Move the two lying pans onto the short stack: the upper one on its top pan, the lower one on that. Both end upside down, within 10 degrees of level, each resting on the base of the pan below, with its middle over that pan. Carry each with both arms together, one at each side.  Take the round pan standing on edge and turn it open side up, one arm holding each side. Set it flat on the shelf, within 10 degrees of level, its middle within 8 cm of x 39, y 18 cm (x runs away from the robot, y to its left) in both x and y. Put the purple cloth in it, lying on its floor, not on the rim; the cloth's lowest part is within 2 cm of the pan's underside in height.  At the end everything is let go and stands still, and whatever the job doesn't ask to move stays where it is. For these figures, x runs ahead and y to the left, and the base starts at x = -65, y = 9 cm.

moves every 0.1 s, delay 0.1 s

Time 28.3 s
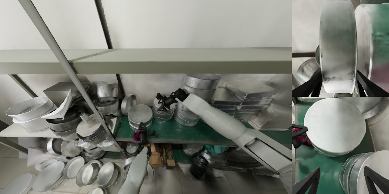C537 R525622377439575527518481596072e628608284 L490660359484503599499600497055e460659204 E500536

L500498496502500499490
L499496496
L499498494
L499500493
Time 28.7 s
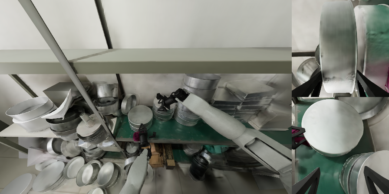C537 R525622377439575527518481596072e628608284 L490660357485502599500600498055e460659202 E500536

L499500495
L499498498
L499497500
L500495501
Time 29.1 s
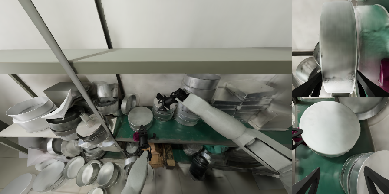C537 R525622377439575527518481596072e628608284 L490662356485503599500600497055e460659200 E500536

L500495501
L499497501
L499498501
hold
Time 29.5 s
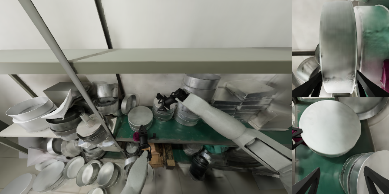C537 R525622377439575527518481596072e628608284 L490661356485502599500600498055e460659200 E500536

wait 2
L500504501
L500508501
L499511501499500500490
L499511501
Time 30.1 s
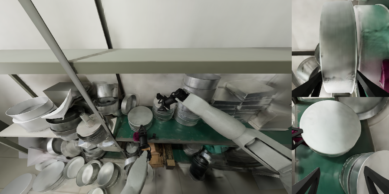C537 R525622377439575527518481596072e628608284 L490663356485502599500600498055e460659200 E500536

L500507500499500500507
L501506499
L501507499498500500514
L501507498497500500511
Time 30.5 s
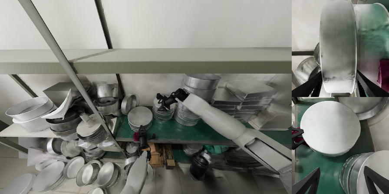C537 R525622377439575527518481596072e628608284 L489663356485500599500600499058e460659201 E500536

L501507496497500500516
Re503495501 L501507494498500500509
Re504494502 L503505483498500500505
L504504473
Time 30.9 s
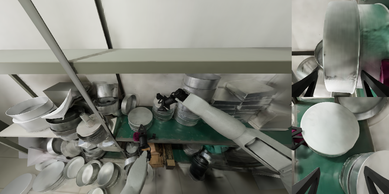C537 R525623376439575526518481596072e628608284 L489662355485500599500600500073e460658198 E500536

R499501500500501500500 L500502472497500496493
R496505498499502499500 L495502476496500491493
R494508497499504498500 L488497485496499486483e507496479
R493509496500504497500 L484493491496499483487e510496483
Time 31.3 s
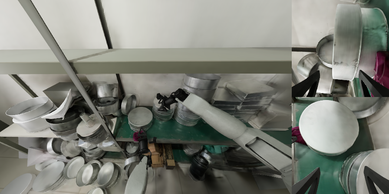C537 R526623378442576529522480596072e628607284 L488659346485503599510599499060e461657191 E500536

R489510494499503498507 L484494494496499481479
R488512493498503498507 L487494495496499481487
R489514493498503498509 L486496497495499481479
R490515493498503499505e498502501 L486497500494500480487
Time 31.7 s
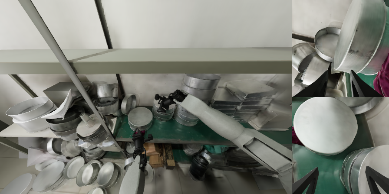C537 R523626377446578532527480594079e626609284 L481654346485510598536593496031e463656187 E500536

R491515494498502499507e499501500 L483496503494500480479e501500502
R493515494498501499505 L484497504494500481487e499501505
R494513496499501499506 L484498507494500482489
R493514497499501499500 L483498510494499482500
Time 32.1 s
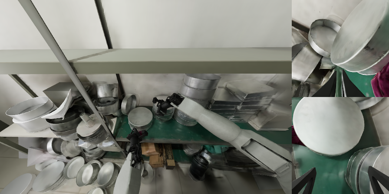C537 R521632376448580532529482594086e625610284 L473652347489520597560579490006e466657188 E500536

R493517495 L483498514494499481495
R494519496498500499500 L486498515493500481500e497504521
R496520496e500499501 L485500517493501481500e491505524
R496521497499499499500e501498501 L482500519493501482500
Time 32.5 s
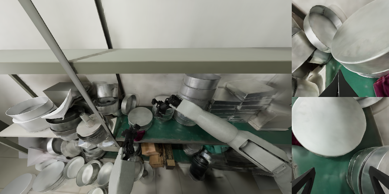C537 R519637375450580531530482594088e624612284 L467650353496530595580559485000e467658196 E500536

R497519497 L478502522493500483500
R499516500500498499500 L484505523492501482500
R499516500500497499500 L489505523492501483500e494502533
R499515499 L490504521493501486500e490501529
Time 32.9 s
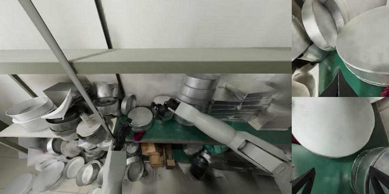C537 R519644375449581530527482595088e624612283 L457650362502539592592536483000e466659207 E500536

R498515497499498499500 L491504518495502489500
R498508498 L493505509497501494500
R498506498 L497506506497501495500
R497508497499498500500e503494502 L500508506496502494500
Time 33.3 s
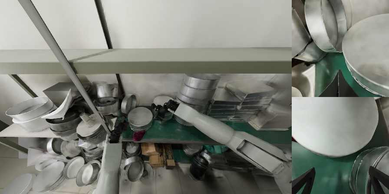C537 R519647375450581529526482595088e624612283 L453650367506541591594527481000e464659215 E500536

R498508497e503494503 L499508507495502494500
R500506499 L496504508497501495500
R501502502501499500500 L500504507497501495500
R501501502 L502505503498501496500e494500504
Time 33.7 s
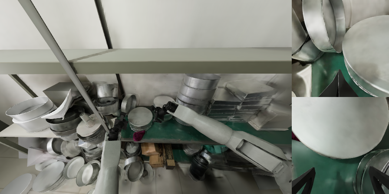C537 R517650373449582527523483596088e624612284 L451651370510544589596520480000e463659218 E500536

R501503500 L501506502498501496500e492500503
R501504500 L498507503497501497500
R501505499 L498507504497501497500
R501504499e503494502 L500504503498502497500
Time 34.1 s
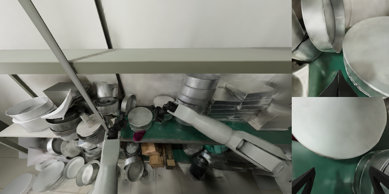C537 R518650374449581527523483596088e624612284 L451652371511545589597516480000e462659220 E500536

R501503500e503494502 L502503500498502498500
R501501500 L503505499
L503505499
L503505499
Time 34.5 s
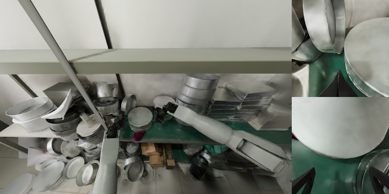C537 R518652373449582527522483596088e624611284 L450652372512545588597515479000e462659221 E500536

L503505499
L502504499
L501502499
hold
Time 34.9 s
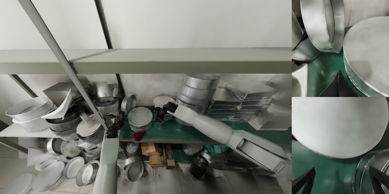C537 R518652374449582527523482596088e624611284 L451652372513546588597514478000e462659222 E500536

hold
R501504501 L502504502
R501508503 L503508505
R498518504 L503515510
R494527503 L503518513
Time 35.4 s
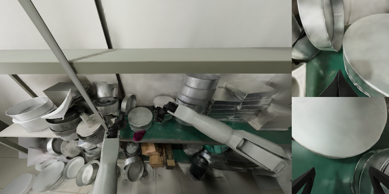C537 R519653376449581528523482595088e624611284 L451656373514547587596514478000e462659222 E500536

R490527501 L504518512
R486527498 L506517510
R485518497499498501500 L510510508
R484510498 L514505505501501499500e498500502
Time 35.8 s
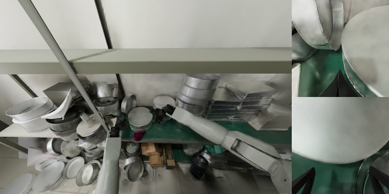C537 R516662377448581527523482596088e620614285 L452664377514548587597513478000e462659224 E500536

R486504496499498501500 L515500503501502498500e495500500
R487501495499498502500 L514498502501503498500
R484499492498497503500 L515498500500505497500
R482499490498497503500 L520498500500506496500
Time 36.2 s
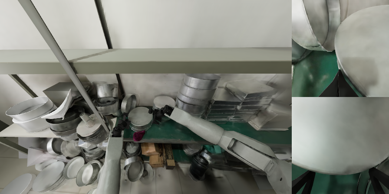C537 R514663378448581528523482596088e618614285 L455664378515547587596512477000e462659224 E500536

R483499490498497503500 L520498500501505496500
R481498489498496503500 L523498500501506496500
R478497487498496504500 L527498499500506495500
R476496486498495504500 L529498499500507495500
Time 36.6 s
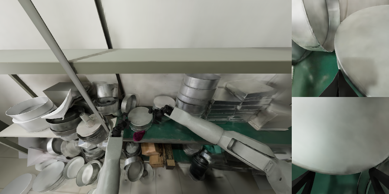C537 R514663378448581527523482596088e618614286 L455664378515546587596512476000e461659225 E500536

R475496486498495504500e494499504 L531498499500508494500e497500500
R475496485498495504500 L531498498500508494500e497500500
R473496484497495505500 L534498498500508494500
R472495483497494506500 L538498498500509494500
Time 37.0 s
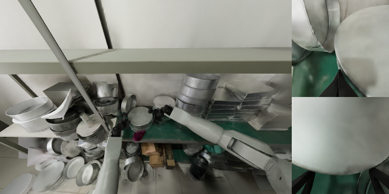C537 R514663378448581527523482596089e618614286 L455664378516546587596512476000e459658225 E500536

R471495483498494506500 L539498497500509493500
R471494483498494505500 L538498497500509493500
R472495482497494505500 L538498497500509493500
R471495482497494505500 L537497497500509493500
R471494483498494505500 L538498497500509494500
R471494482498494505500 L538498497500509494500
R471495482497494505500 L537497497500509493500
R471495483497494505500 L538497497500509493500
R471495482498494505500 L538498497500509493500
R471495482498494505500 L538498497500509493500
R471494483497494505500 L537497497500509493500
R471494482497494505500 L538497497500509493500
R471494482498494505500 L537497497500509494500
R471495482497494505500 L538497497500509493500
R471494482497494505500 L538497497500509493500
R471494482498494505500 L537498497500509494500
R471495482497494505500 L538498496500509493500
R471494482497494505500 L538498497500509493500
R471494482498494505500 L538498497500509494500
R471495482497494505500 L537498496500509494500
R471492482497494505500 L537494496500509493500
R471488482498494505500 L537492496500509493500
R471484481498494505500 L537488496500509493500
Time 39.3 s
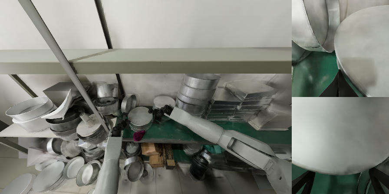C537 R514663378449581527523483596089e618614286 L455664378516547587596511476000e459658225 E500536

R471480480498494506500 L537483496500509494500
R471479481498494506500 L536482496501509494500
R471480482498494506500 L536483497502509494500
R471484483498493506500 L536489498501509494500
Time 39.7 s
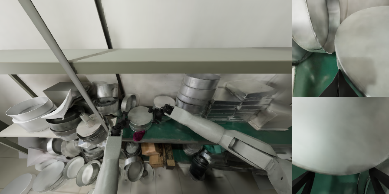C537 R514659377449581527524483596089e619613286 L455660377516547587597511476000e459658225 E500536

R471488483498493506500 L536493498501509494500
R471489483498493506500 L536494498501509494500
R471490483498493506500 L536494497501510494500
R471490483498493506500 L536495497501509494500
R471490483498493506500 L536495498501509494500
R471490483498494506500 L536494498501509494500
R471490483498494506500 L536494498501509494500
R471486482498494506500 L536490498501509494500
R471481482498494506500 L536485498501510494500
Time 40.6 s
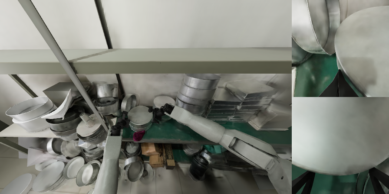C537 R514659377449581527524483596089e619612286 L455659377516547587597511476000e458658225 E500536

R471472481498494506500 L536475498501510494500
R472463482498495506500 L536467499501511494500
R472457482499495505500 L536459499501511494500
R472455481499495505500 L536455499502512494500
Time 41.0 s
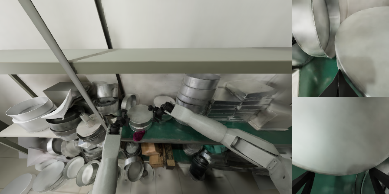C537 R514650376449582528526484595089e621610287 L455651377517548586596510475000e457658228 E500536

R473453482499495506500 L535455499502512494500
R474454482499495506500 L536457498501512494500
R475458482499494505500e500484510 L537461497501512494500
R475461482499494505500e500483511 L536463497501512494500
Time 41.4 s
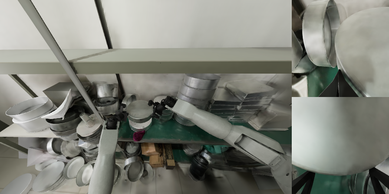C537 R513636376449581529528483595089e622606289 L455636378519547586596511473000e453657233 E500536

R476466484499494505500 L536472496501512494500
R475474483499494505500 L536478496501511494500e508499509
R475485483498494505500 L537488495500510494500e511500505
R475491483498494505500 L537494495500510493500
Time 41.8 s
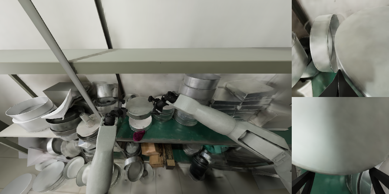C537 R513628376449581530529483594089e624602291 L454628379520547586595512472000e451656237 E500536

R475492483499493505500 L537495495500510493500
R475492483499493505500e495498504 L537495495500511493500
R476492483499493505500 L537495495500511493500
R476491484498493505500 L537496495500510493500
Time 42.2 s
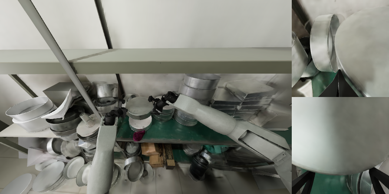C537 R513629376449581530529483594089e624601291 L455629379520547586595511472000e452656237 E500536

R475491484498493505500 L536495495501510494500
R475492483498493505500 L536496495501510494500
R475493483498494505500 L536496495500510494500
R475493483498494505500 L536496495500510494500
R479493484499495505500 L541496498500512493500
R482494485499497505500 L545496501500514493500
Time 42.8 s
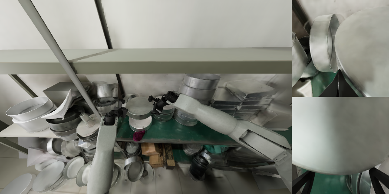C537 R514628376449581530529483594089e625601291 L455629379520547586595511472000e452655239 E500536

R489494487499500506500 L553496508500517493500
R494495488500502508500 L559495513501520493500
R498496489500503508500e510505489 L564494515500521493500
R499498490500504507500e511503490 L565494514500522493500e508492526
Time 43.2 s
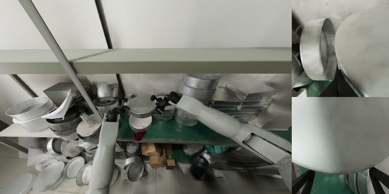C537 R519628377449578537539483590089e628603287 L461629387528547584592511463000e451653245 E500536

R501494493501504507500 L566493513500522493500e509491526
R498493493501504508500 L564492513500521493500
R498494494501505508500 L564494512499521494500
R498498494501505507500e507504491 L564494510499521493500
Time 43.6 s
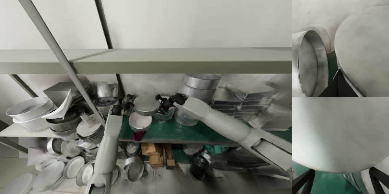C537 R528628379452576545552483584089e633605282 L472629397541547578585511449000e450649255 E500536

R497497495502504507500e508500493 L563494509499521493500
R499490498503504506500 L564494508499521493500
R497489498503504507500 L562494509500520494500
R495492499503505508500 L560493508499520494500
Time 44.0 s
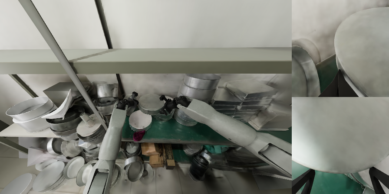C537 R536628381457574553563482576089e637606277 L483629406552546572577510437000e451644266 E500536

R497496499502505507500e506500494 L562493507499520494500
R499496499503505506500e508494496 L562495506498520494500
R501488503504505506500 L563494505498520494500
R499487503504505507500 L561492507499519495500
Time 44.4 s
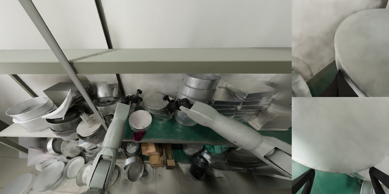C537 R543630382462571559572483567089e640607274 L494630414562546563567509427000e452637276 E500536

R498490504504506506500e503499497 L560492506499518495500
R499494504504506506500e505495499 L560492504498518495500
R502489507505506505500 L560494503498518495500
R499489506504504505500 L556493502499517495500
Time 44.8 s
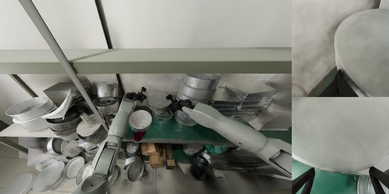C537 R550630385469569566580483557089e642606272 L505630423570546554557508419000e456628287 E500536

R493490504504502505500e502494502 L548492497499515496500
R491492502503502505500e504490504 L544495493498514496500
R494487504504502505500 L543496492498513496500
R492487504504501504500 L542495493498512496500
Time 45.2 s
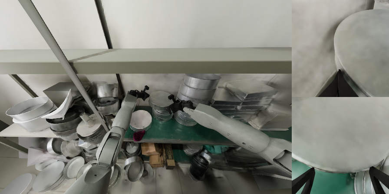C537 R553631387472567569585483550089e644604271 L511630427574546548551508414000e460621294 E500536

R491487503503500504500 L539493492498511496500
R489489502503500504500e502490505 L537495489498511496500
R487491501503499504500e504487506 L533496487499510497500
R490486503503499504500 L533497486498510497500
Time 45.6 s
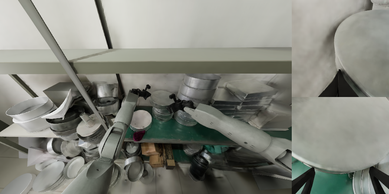C537 R555631387475566571586482547089e645602271 L515629430576546545547508412000e462616297 E500536

R489485503503499504500 L533496488499509497500
R489487503503499504500 L534496489499510497500
R489488503503499504500e501492505 L533496489499510497500
R488489502503498504500e501492505 L531496487498509497500
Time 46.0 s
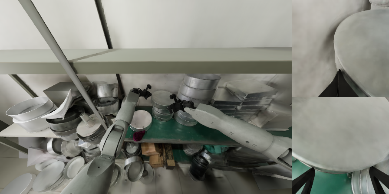C537 R556630388475565572588483545089e646600271 L517630431577546543545508411000e463614299 E500536

R488485503503498503500 L529495485498508497500
R486488501502498503500 L528495485499507497500
R485489501502498503500 L527496485499507497500
R485489501502497503500 L527497485498507497500
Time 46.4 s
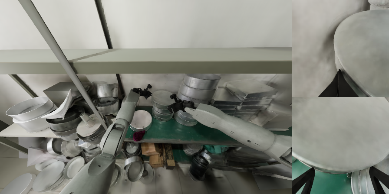C537 R557630388476565572588483545089e647599271 L518629431578546543544508411000e464613300 E500536

R484489501502497503500 L526499484498507497500
R484489501502497504500 L526499484498507497500
R484489501502497504500 L526499485498507497500
R487494502502497504500 L529503486498507497500
R490498504502497504500 L532507488499507497500
R493502505502497503500 L535510489499507497500
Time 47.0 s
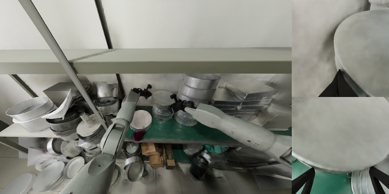C537 R557631389475565572588483545089e647599271 L518631432578546543545508411000e465612300 E500536

R495505506502498503500 L538510489499508497500
R493504505502498503500 L536508488499508497500
R490503504503498503500e500496504 L534506487499507497500
R489500502503497503500e500494504 L528503487499507498500
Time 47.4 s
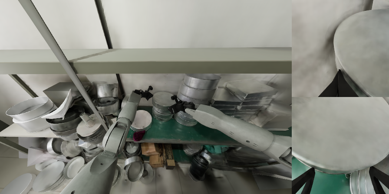C537 R559635390475564573588483545089e647598271 L521635434577546544545508411000e467611301 E500536

R491494503502498503500 L525502488499506498500
R491498500500498502500 L522500489499505498500
R492500499 L519500491499505499500e500500500
R492501498500498501500 L516500492500504499500e499500500
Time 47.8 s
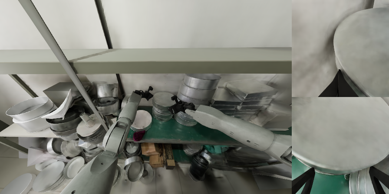C537 R560635391475563573588482545089e648597271 L521636434577546544546508412000e467610302 E500536

R492501498499498501500 L512499492500504499500
R492500498 L512500492499503499500
R493500498 L510501494
R494502498499499501500e501494503 L507500496500502499500
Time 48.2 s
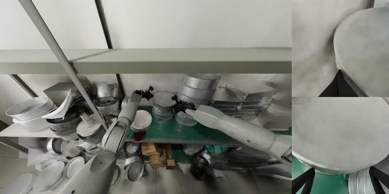C537 R560635391475564573588482545089e648596271 L522636434577546544546509411000e466610302 E500536

R495502498e501493504 L507499496
R495499499 L507500496
R495499499 L507501496
R495499499 L507500496
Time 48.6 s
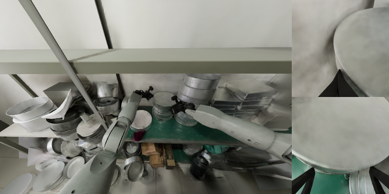C537 R560636390475564573588483545089e649595272 L522636434577546544545509411000e466610302 E500536

R495499499 L507500496
R496499500 L508500496
R496499500 L507500496
R496499499 L507501496
R497500499 L506500496
R497500499 L506500496
R499501499 L503500499500500500500
R500502498500500500500 L499500501500499501500
R504499492 L492497504501498501500
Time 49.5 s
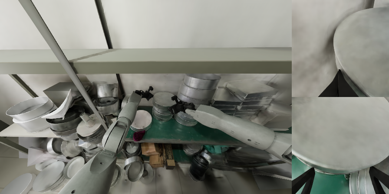C537 R560636390475564573588483545089e649595271 L521636434577546544546509411000e466610302 E500536

R509496486499501499500 L485493508
R511484483 L480483504
R515474484 L478473500501497501500
R509478485500499497500 L470478492501492504500
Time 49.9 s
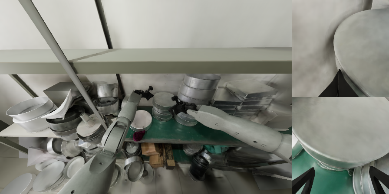C537 R559631384473565571587485547089e652593269 L520631433577546543545509411000e463613300 E500536

R500488484499496496500 L464491483499488506500
R495496487498496497500e506487500 L466506480498488506500
R491503488498495497500e503490503 L466519478497488507500
R490504490499495497500 L466518478498487507500
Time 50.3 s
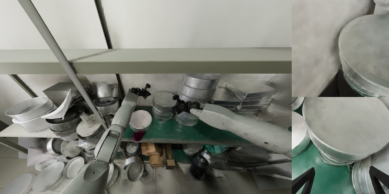C537 R556628378469567567583485554089e654589268 L510628425568552552556509417000e455623292 E500536

R490504492500495497500 L468512479499487506500
R488509491498494497500 L467513479499487506500
R486513490497494496500 L466514478499486506500
R485512492498494496500e496494510 L466516477499487506500
